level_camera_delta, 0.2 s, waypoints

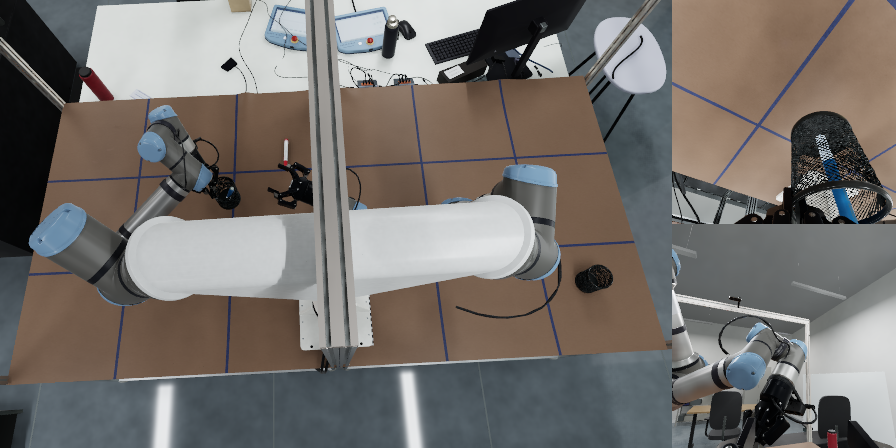R -215 1232 618, -91 -28 31, 32 0 95, 87. L -437 1336 605, 33 81 -49, 83 0 56, 9. Camera 1615, -1 94 35, 100 1 0

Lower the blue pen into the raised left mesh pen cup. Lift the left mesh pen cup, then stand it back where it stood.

R502501499500500500501 L406518446500511500491
